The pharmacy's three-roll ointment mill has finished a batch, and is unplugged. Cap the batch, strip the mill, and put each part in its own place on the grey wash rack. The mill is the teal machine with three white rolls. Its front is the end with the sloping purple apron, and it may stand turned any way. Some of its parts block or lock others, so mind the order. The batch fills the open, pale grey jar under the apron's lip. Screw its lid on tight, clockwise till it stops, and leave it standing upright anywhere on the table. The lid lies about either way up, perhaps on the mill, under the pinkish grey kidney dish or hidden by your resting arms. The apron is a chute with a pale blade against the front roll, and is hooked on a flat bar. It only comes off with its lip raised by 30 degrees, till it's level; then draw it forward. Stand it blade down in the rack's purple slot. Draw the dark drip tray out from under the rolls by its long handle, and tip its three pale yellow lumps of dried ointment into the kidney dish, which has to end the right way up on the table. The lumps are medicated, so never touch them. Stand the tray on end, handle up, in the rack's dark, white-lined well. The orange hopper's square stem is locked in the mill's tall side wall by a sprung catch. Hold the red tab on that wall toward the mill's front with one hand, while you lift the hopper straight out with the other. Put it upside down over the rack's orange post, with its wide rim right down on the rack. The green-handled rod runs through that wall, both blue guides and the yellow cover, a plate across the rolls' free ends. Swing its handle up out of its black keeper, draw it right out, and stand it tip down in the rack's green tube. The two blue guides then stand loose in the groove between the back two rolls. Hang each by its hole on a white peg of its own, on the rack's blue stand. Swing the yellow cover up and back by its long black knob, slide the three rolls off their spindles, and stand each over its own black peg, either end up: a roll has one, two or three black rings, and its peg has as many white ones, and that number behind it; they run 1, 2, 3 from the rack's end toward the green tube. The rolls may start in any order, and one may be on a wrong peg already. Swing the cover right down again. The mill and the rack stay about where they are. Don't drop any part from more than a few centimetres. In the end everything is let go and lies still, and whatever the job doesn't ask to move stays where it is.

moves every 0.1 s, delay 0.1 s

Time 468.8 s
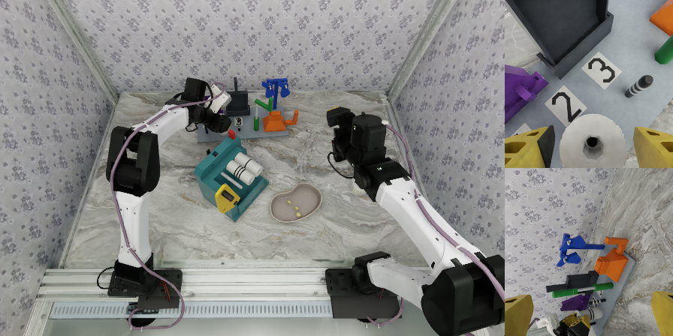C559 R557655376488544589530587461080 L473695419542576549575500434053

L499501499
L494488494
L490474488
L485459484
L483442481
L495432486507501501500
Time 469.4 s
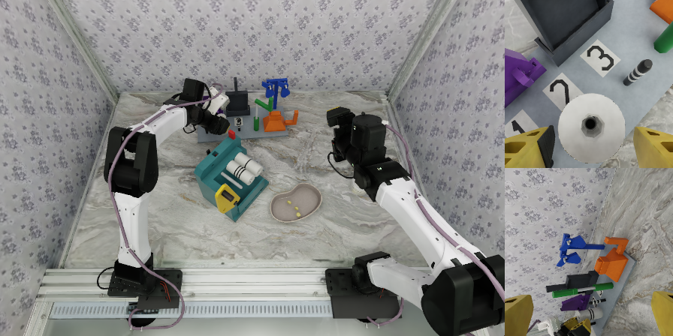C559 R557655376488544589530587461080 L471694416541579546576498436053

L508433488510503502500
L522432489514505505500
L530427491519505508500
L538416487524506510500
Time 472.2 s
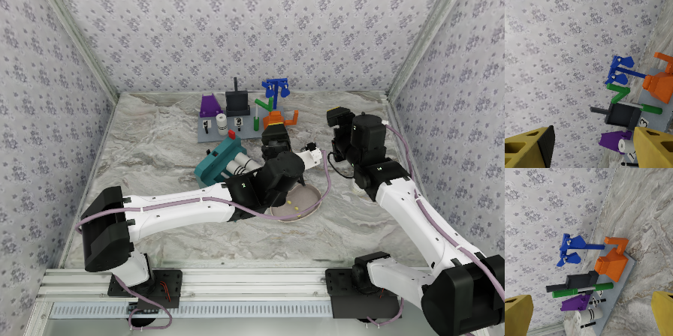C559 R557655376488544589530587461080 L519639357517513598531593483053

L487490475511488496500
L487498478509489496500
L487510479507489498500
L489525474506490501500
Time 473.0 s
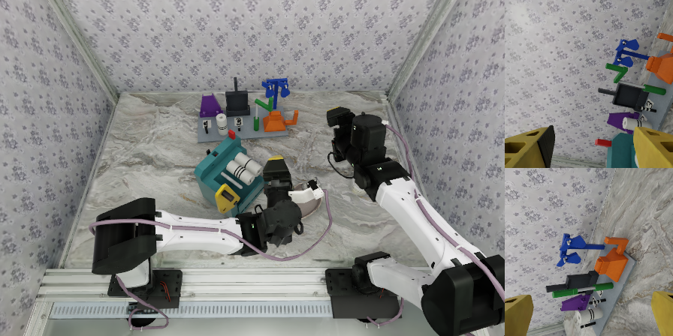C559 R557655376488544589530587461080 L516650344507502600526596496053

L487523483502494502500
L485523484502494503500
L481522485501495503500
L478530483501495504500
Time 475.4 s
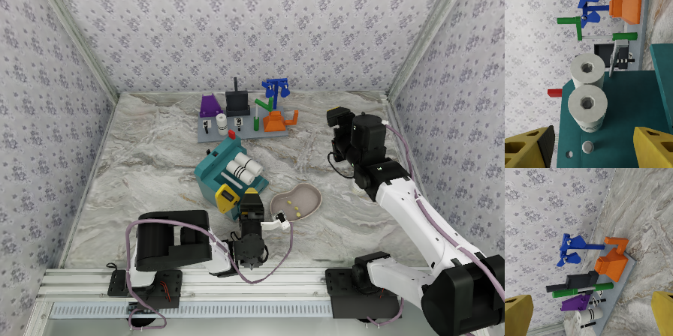C559 R557655376488544589530587461080 L498681339500500600499600500053

L499497501
L499498501
hold
hold
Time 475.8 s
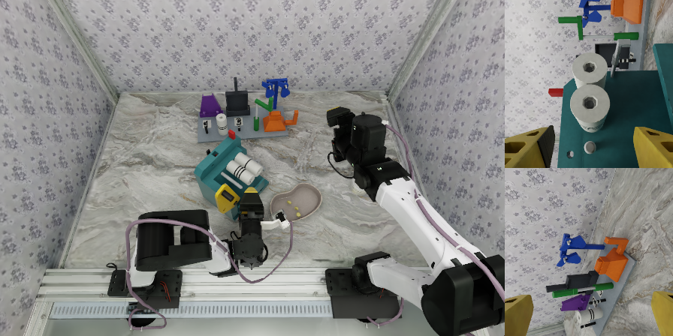C559 R557655376488544589530587461080 L498681339500500600500600500053

hold
hold
L500500506
L499499512
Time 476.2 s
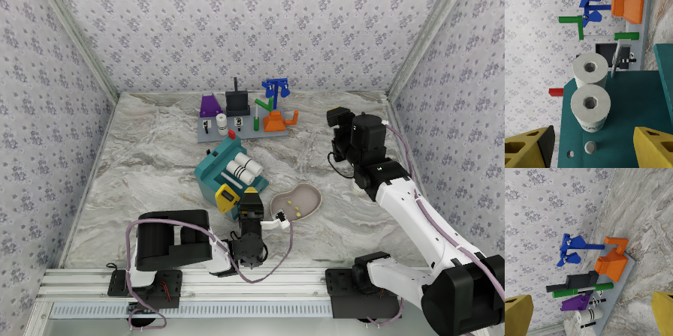C559 R557655376488544589530587461080 L498681339500500600500600500053

L500499517
L502498518
L505498516
L506500513
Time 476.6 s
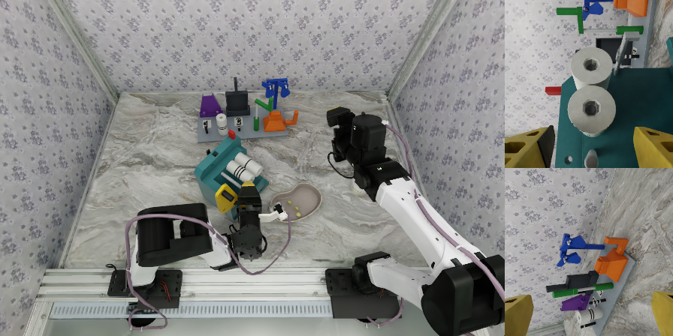C559 R557655376488544589530587461080 L496680346497500600501600500053

L507500510
L507501506
L506501506
L505502507
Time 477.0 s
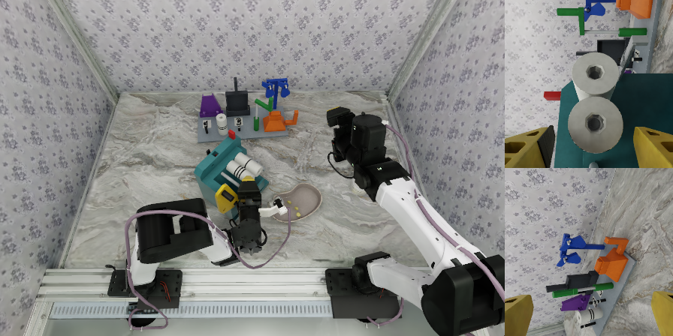C559 R557655376488544589530587461080 L496680348497499600502600501053

L505502509
L505502509
L505502506
L504503504
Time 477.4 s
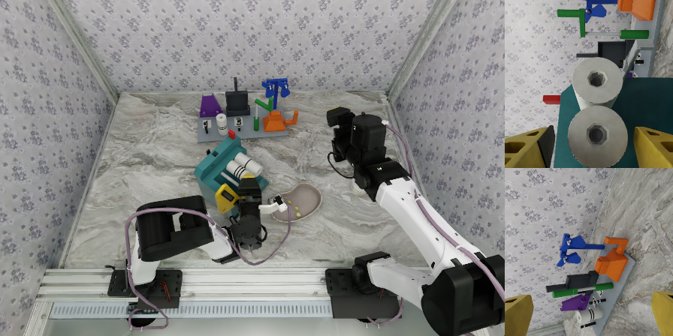C559 R557655376488544589530587461080 L497679350498499600502600501053

L503503502
L503504502
L503504501499500503500
L503503501
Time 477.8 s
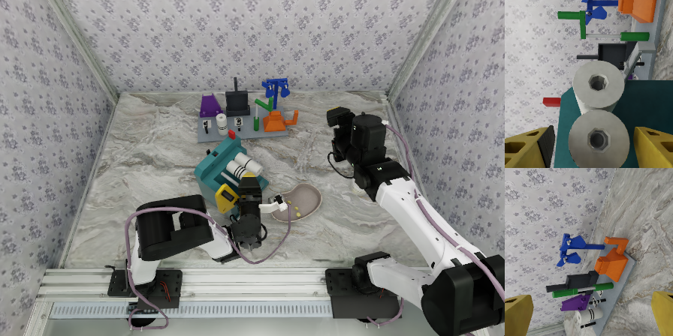C559 R557655376488544589530587461080 L497680351499499600502600501053

L502503501
L501502500
hold
hold
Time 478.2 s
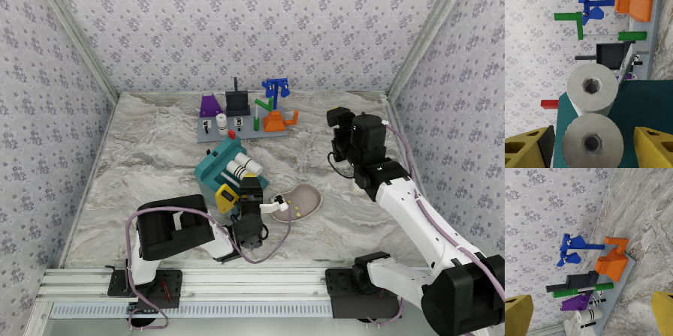C559 R557655376488544589530587461080 L498680351499500600500600500053

hold
hold
hold
L501499500500500499460
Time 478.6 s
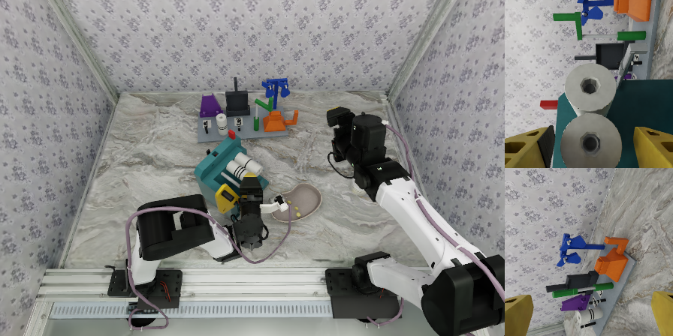C559 R557655376488544589530587461080 L498681351499500600499600500053

L501499500500500499460
L500500500500500500465
L500500499500501499465
L500500500500501499465
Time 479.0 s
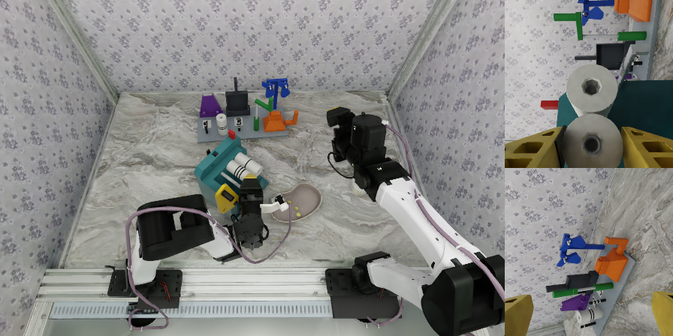C559 R557655376488544589530587461080 L498680351498500600500600500036

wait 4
L511500490
L522500481
L530500475
L535500470
L535501470
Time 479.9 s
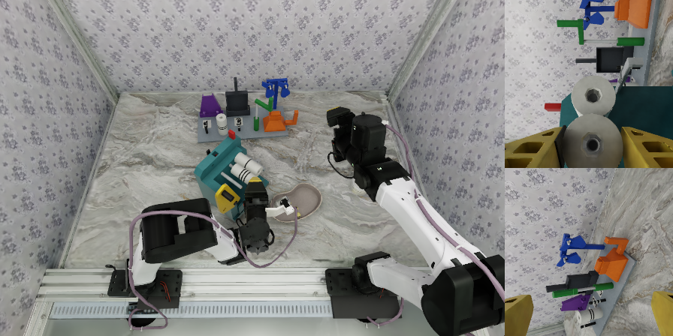C559 R557655376488544589530587461080 L503680347498500600501600500036

L533501471
L533501471
L533501471
L527500477499501503490
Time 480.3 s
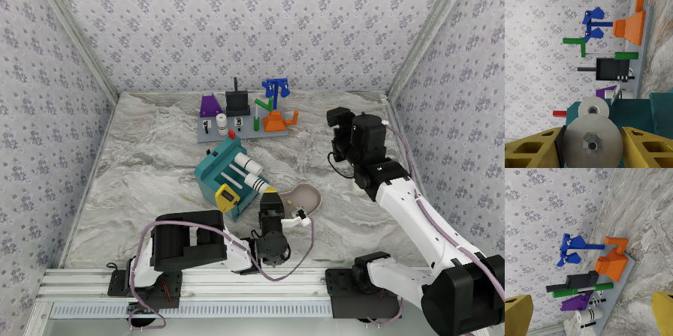C559 R557655376488544589530587461080 L513680339499499600503600501036

L519499483499500503490
L509497491499499502490
L504495496498499501490
L505489498498500499490
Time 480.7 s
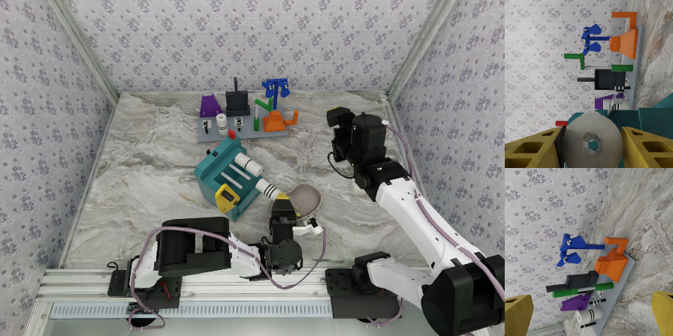C559 R557655376488544589530587461080 L520681335502501600501600499036

L507480500497501496490
L510464504496503491490
L512455507494505488490
L507446515491507486490
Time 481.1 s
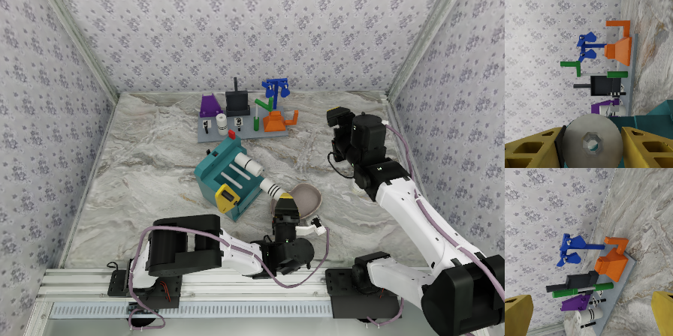C559 R557655376488544589530587461080 L524677335508505600505600494036

L503442524488509486490
L493440532485510486490
L488440536484510485490
L482444538482511486490
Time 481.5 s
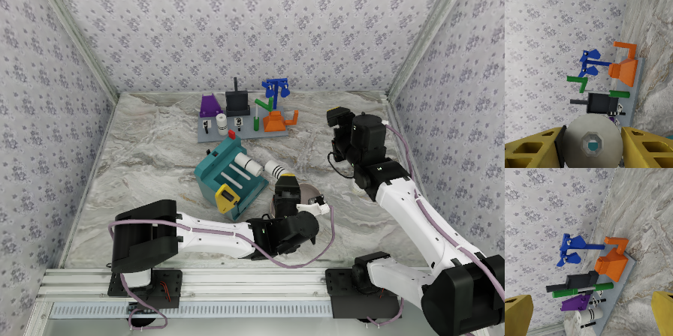C559 R557655376488544589530587461080 L523661346519518597519596479036

L478447540481512487490
L478456535482511489490
L479462530484510490490
L482467524485510491490
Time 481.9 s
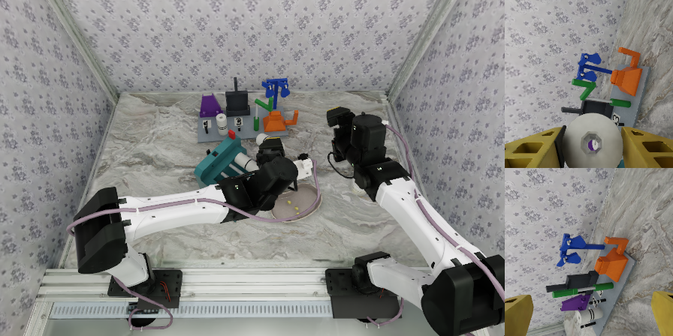C559 R557655376488544589530587461080 L516649361528533590528587459036

L490474513490509493490
L487472514491508492490
L485468518492507490490
L480461526491507488490
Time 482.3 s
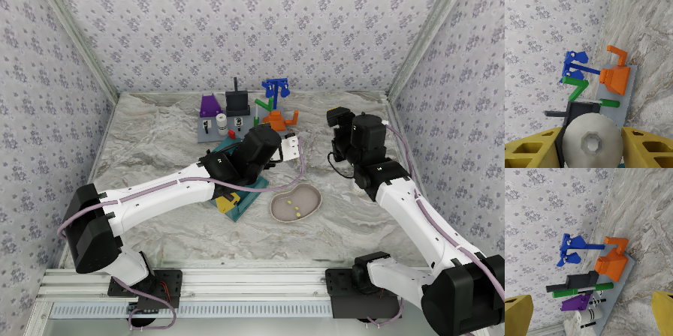C559 R557655376488544589530587461080 L511650368536547580527577442036

L476459533491506487490
L478464531491507487490
L483473527490508489490
L487487528489509490490
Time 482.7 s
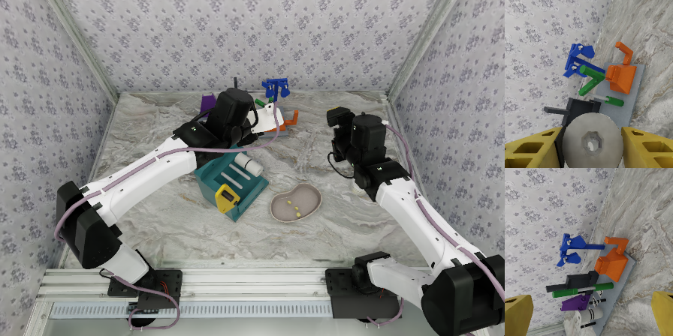C559 R557655376488544589530587461080 L501641381542552574536566434036

L490497530487510491490
L490503530487510492490
L491505530488510491490
L492504529489510490490
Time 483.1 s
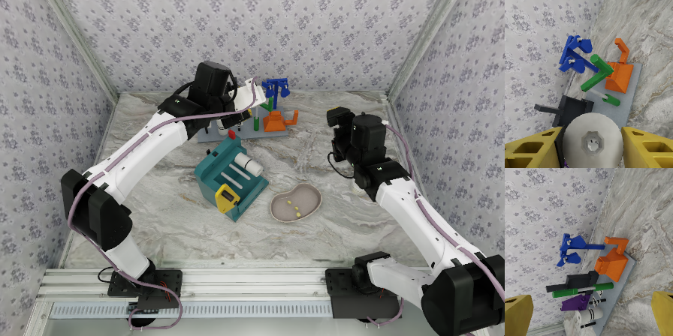C559 R557655376488544589530587461080 L494645393550560562537550422036

L494504528490510490490
L496508529491509490490
L497512528491509490490
L498516528491509489490
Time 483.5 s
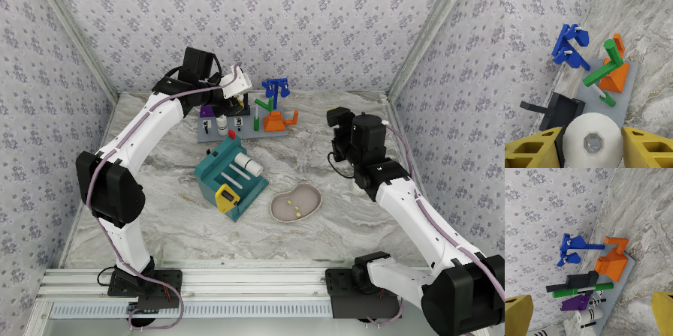C559 R557655376488544589530587461080 L490651403558564551538534414036

L501508518495508492490
L501510518496507492490
L503511518496507491490
L503512523496507490490
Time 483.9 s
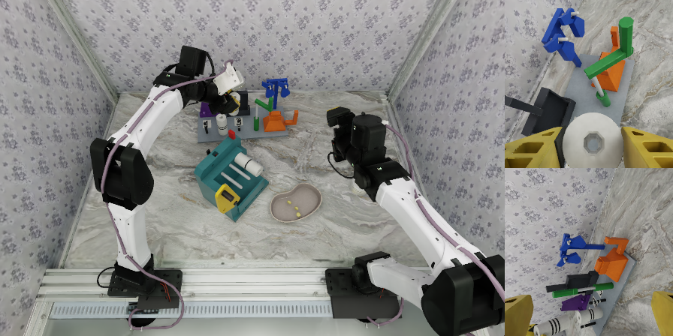C559 R557655376488544589530587461080 L488659410565563541536521409036

L501510519497505492490
L501511514497504494490
L504506509499504495490
L506503510500505495490
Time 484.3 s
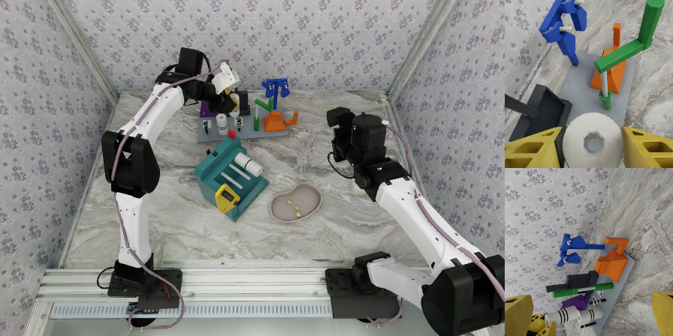C559 R557655376488544589530587461080 L487666415569563536536513408036

L504504510501504495490
L502502509501503496490
L501502506502502498490
L503501506503502498490
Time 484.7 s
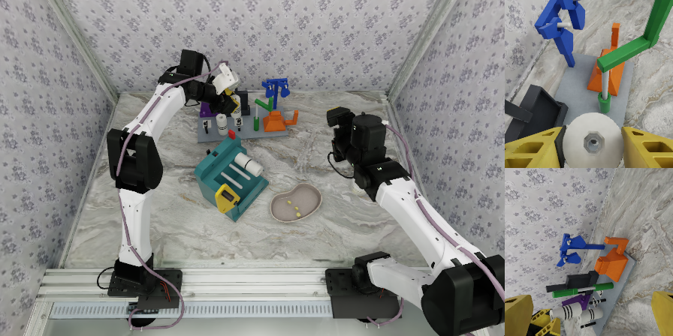C559 R557655376488544589530587461080 L487669417572561533535508407036

L504501505503503499490
L504504506503503499490
L504506507503502499490
L503503506503502499490
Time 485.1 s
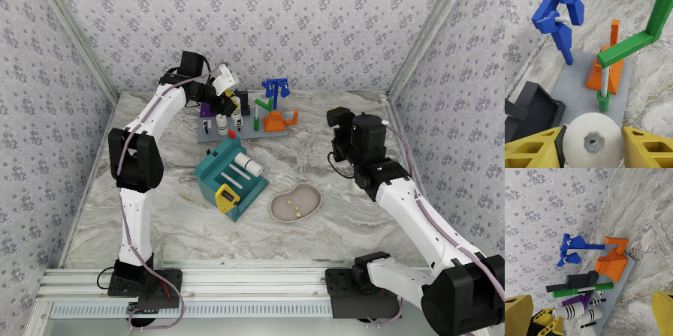C559 R557655376488544589530587461080 L487672417572562531535506407036

L503498506504502499490
L503497506505502499490
L503497506505502499490
L503497506505502499490
L503497506505502499490
L503497506505502499490
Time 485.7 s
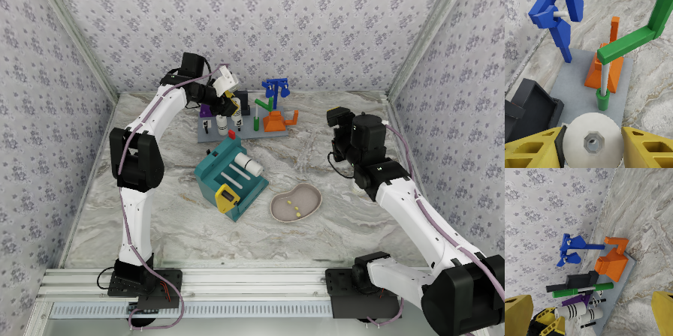C559 R557655376488544589530587461080 L488672417572562531535506407036

L503497505504502499490
L502496504504502500490
L501495503503502500490
L501494502503501500490
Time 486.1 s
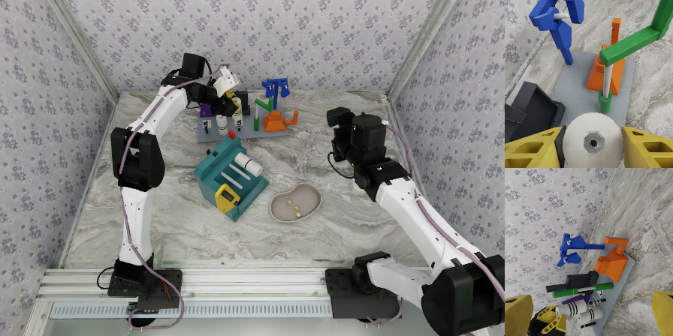C559 R557655376488544589530587461080 L488673418573561531534507406036

L500496500
L500499499
hold
hold
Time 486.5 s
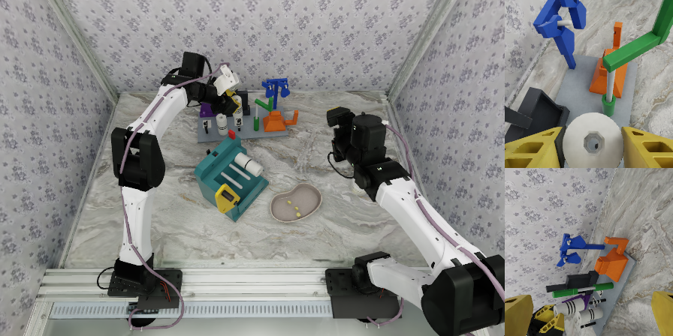C559 R557655376488544589530587461080 L488672419573560532533509406036

hold
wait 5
L500497499
L500496500
L500496500
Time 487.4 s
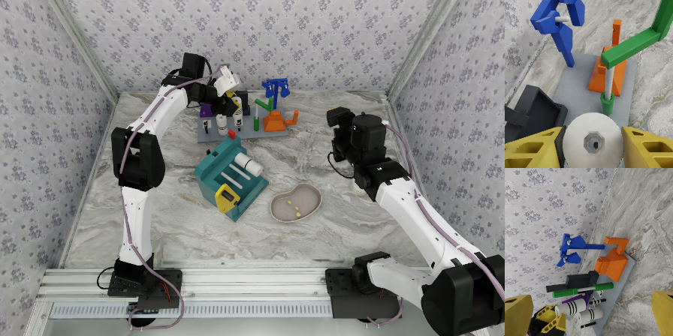C559 R557655376488544589530587461080 L488673418573560531533508406036

L500500500
L500504499499500500490
L500506499
L500507500
L501508500
L501509500499500500490
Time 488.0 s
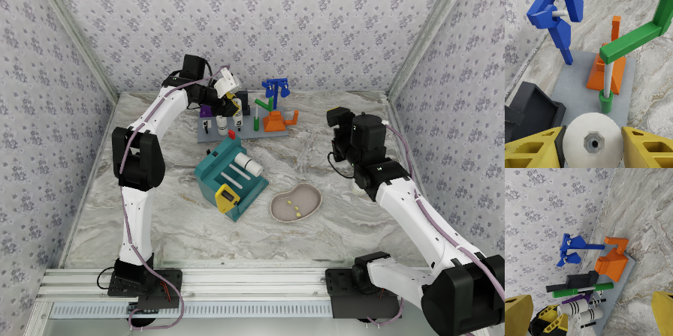C559 R557655376488544589530587461080 L488675418573561531533507406036

L501508501
L501505501
L501505501
L501505500
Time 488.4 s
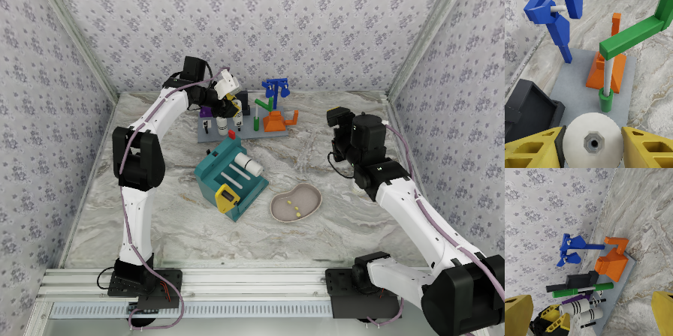C559 R557655376488544589530587461080 L488676418573561531533507406036

L501504500
L501504500
L501504500
L501503500
L501503500
L500503500
L501503500
L501503500
L501503500
L500503500
L500503500
L500503500
L500503500
L500508500498500501490
L500513500497500501490
L500520501496500501490
L500527502495500501490
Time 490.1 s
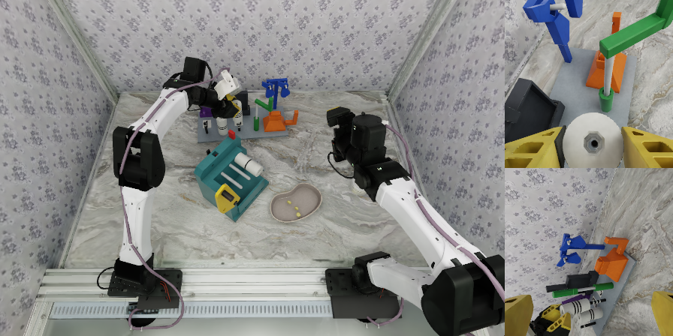C559 R557655376488544589530587461080 L488677418573561531533507406036

L501531503495500501490
L501531502496500502490
L500530502496500502490
L499522501497500502490
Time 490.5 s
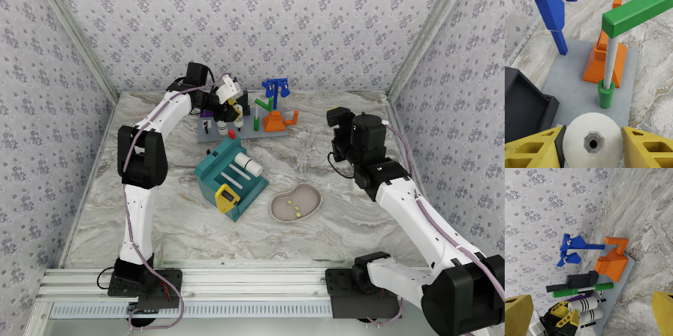C559 R557655376488544589530587461080 L489684419573562528533504406036

L499519501497500502490
L499518501497500502490
L499518501497500502490
L499518501497500502490
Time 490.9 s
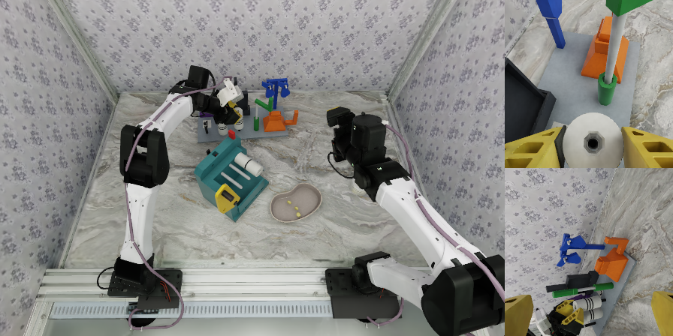C559 R557655376488544589530587461080 L489687419573563527533503406036

L499517501497500502490
L500516501
L499513501
L499510501
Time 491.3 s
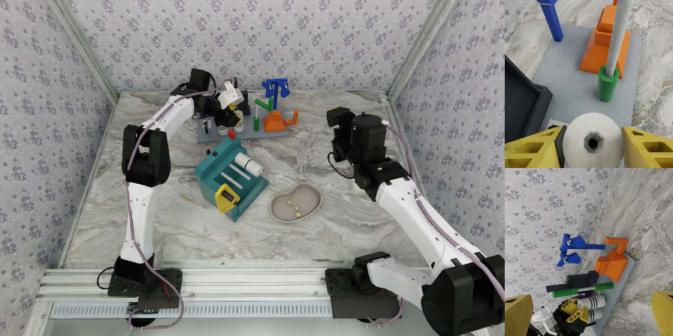C559 R557655376488544589530587461080 L489691419573564526533501406036

L499507501
L499506501
L499506501
L499506501
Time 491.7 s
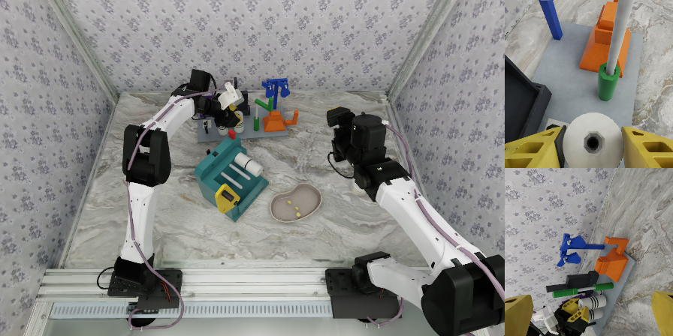C559 R557655376488544589530587461080 L489691419573564526533501406036

L499505501
L499502501
hold
hold
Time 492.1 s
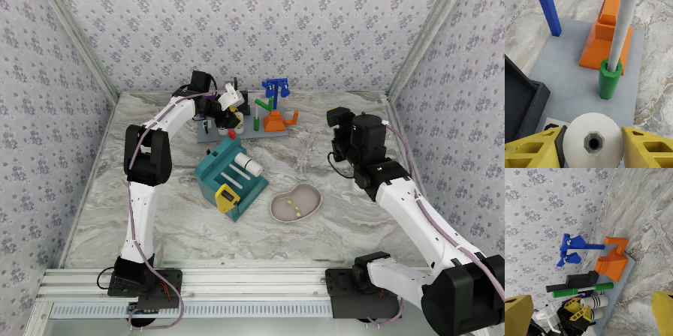C559 R557655376488544589530587461080 L489693420572564525533500406036

hold
hold
hold
hold
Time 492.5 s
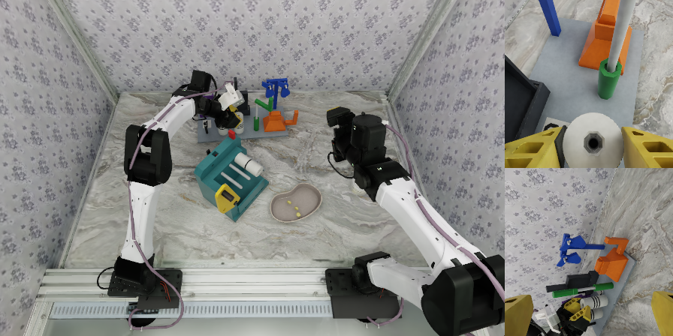C559 R557655376488544589530587461080 L489693420572564525532500405036

L499500500500499500515
L499500500500499500515
L499500500500499500514
hold
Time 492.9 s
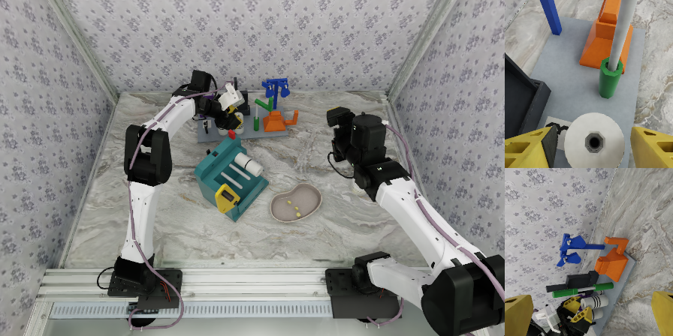C559 R557655376488544589530587461080 L489693420571565526533501406049

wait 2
L499484498
L497470497
L495454495
L494440494501500500500
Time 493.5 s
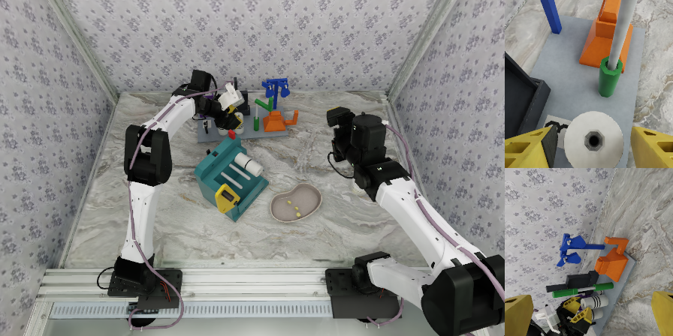C559 R557655376488544589530587461080 L489691420571566525533500406049

L496430484506498503500
L498425473509497506500
L502421463513495510500
L509422460516494512500
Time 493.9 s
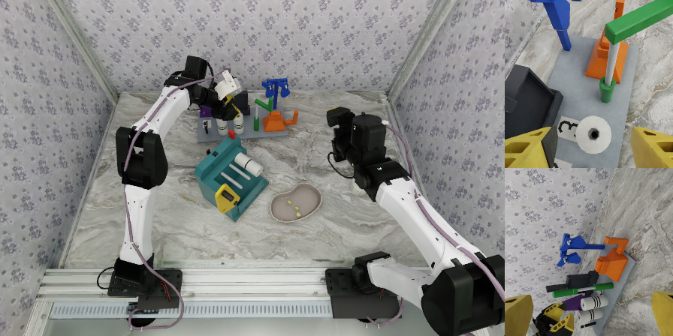C559 R557655376488544589530587461080 L487672416567566533536510407049

L518435455517493514500
L520448455517491515500
L517462461516489514500
L513468469517488513500
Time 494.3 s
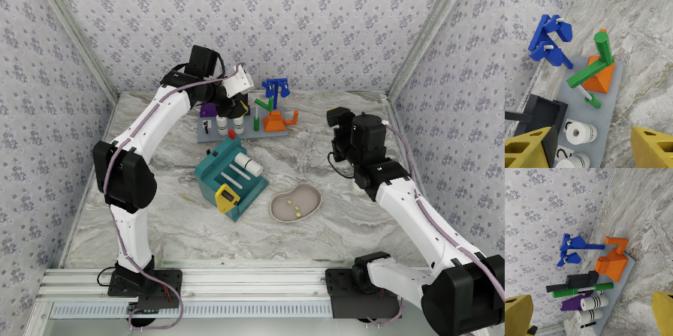C559 R557655376488544589530587461080 L495654399557569545534529411049

L508472478517488510500
L508474479518488509500
L511474476519488509500
L511473477519489507500
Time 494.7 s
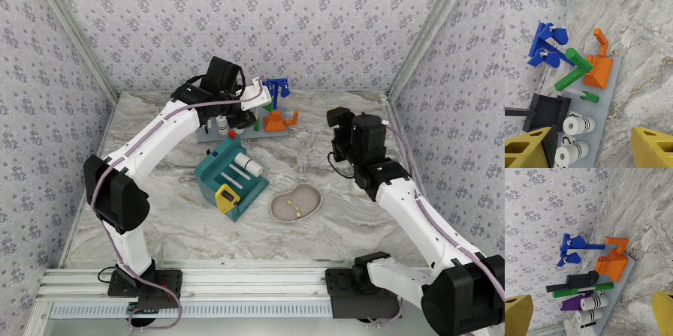C559 R557655376488544589530587461080 L500652390546570555535543416049

L512474475520490507500
L510476475521489507500
L507478478520489506500
L507481476521489506500
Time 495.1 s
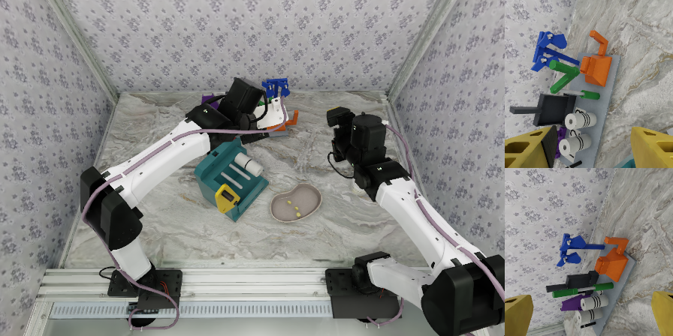C559 R557655376488544589530587461080 L508651377535566566530560425049

L505482474522489506500
L503483477521489504500
L503484475521489504500
L501486475523489503500
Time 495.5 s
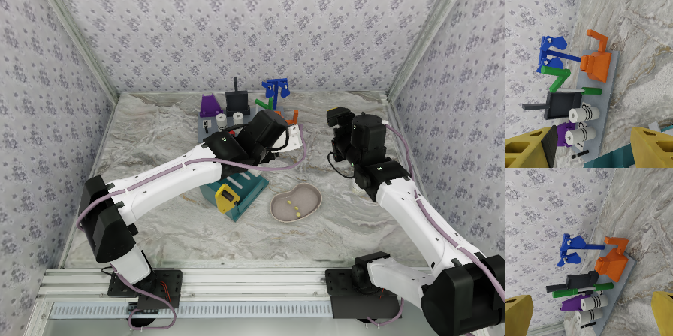C559 R557655376488544589530587461080 L512653368527560575524572434049

L498486478521489502500
L497490476521489503500
L495491476523489503500
L493492479521490502500
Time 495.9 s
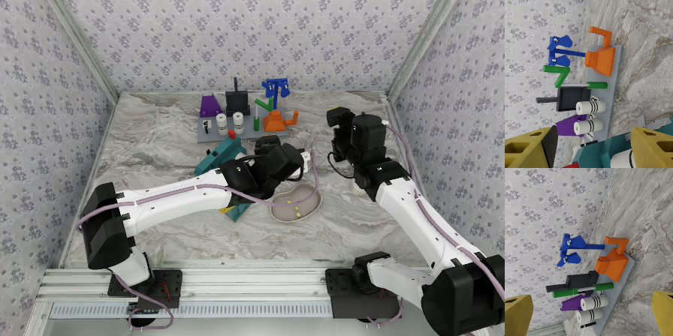C559 R557655376488544589530587461080 L514657358519549585518583447049

L490498477521491503500
L488499479522490503500
L488499481521491502500
L486503482521491503500
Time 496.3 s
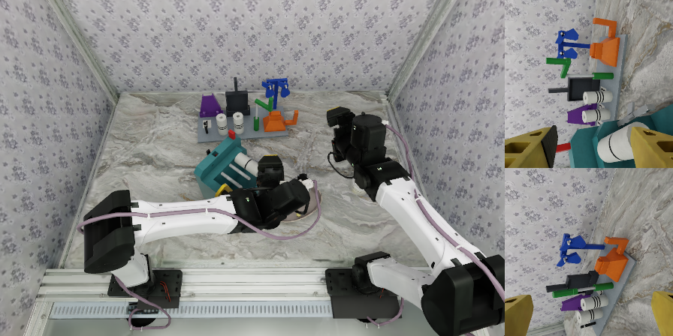C559 R557655376488544589530587461080 L513663349513537592512592462049

L484508484522491503500
L486506489518492502500
L487509492516492502500
L488509495515493501500
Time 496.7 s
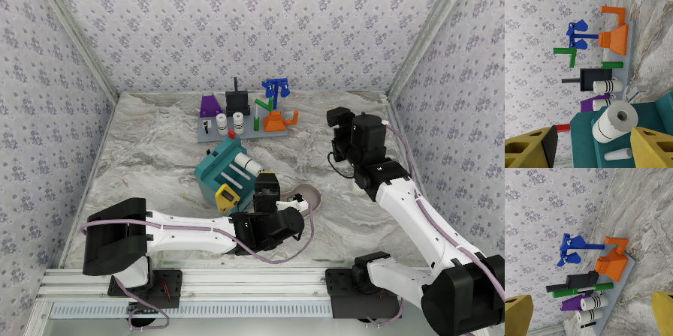C559 R557655376488544589530587461080 L510669343509523597506597477049

L486512495514493502500
L486514495512494502500
L487509499511494500500
L486507501510494499500
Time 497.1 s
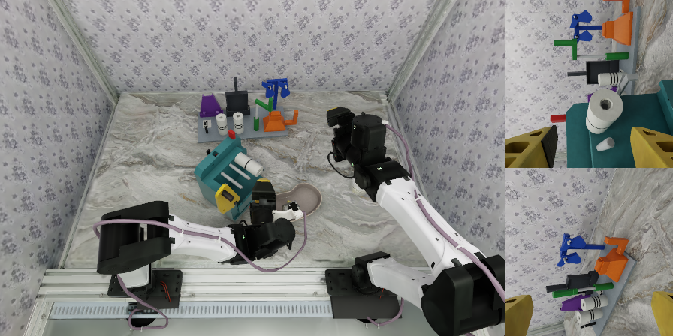C559 R557655376488544589530587461080 L506676342505512599500599488049

L486506502510494499500
L486506503509494499500
L487504505508495498500
L488501507507495497500
